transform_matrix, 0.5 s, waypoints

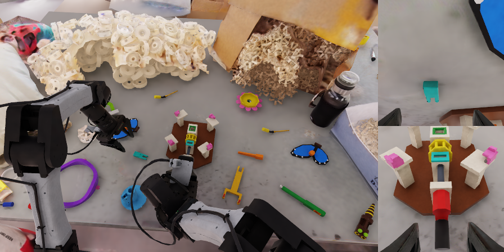R 283 -39 83, 88 -4 -48, -5 -100 0, 43. L 384 183 57, -8 -46 -88, 97 -23 3, 62. Camera -48 -95 761, 60 7 -80, 12 -99 0
right matrix: 0.479 -0.050 0.877 0.283 -0.028 -0.999 -0.042 -0.039 0.878 -0.005 -0.479 0.083; gripper: 0.043
left matrix: 0.221 0.972 -0.082 0.384 0.858 -0.233 -0.458 0.183 -0.465 0.031 -0.885 0.057; gripper: 0.062

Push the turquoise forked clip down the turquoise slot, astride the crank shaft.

right matrix: 0.479 -0.048 0.876 0.283 -0.028 -0.999 -0.040 -0.039 0.877 -0.005 -0.480 0.083; gripper: 0.044
left matrix: 0.187 0.976 -0.112 0.376 0.848 -0.218 -0.482 0.178 -0.495 -0.005 -0.869 0.056
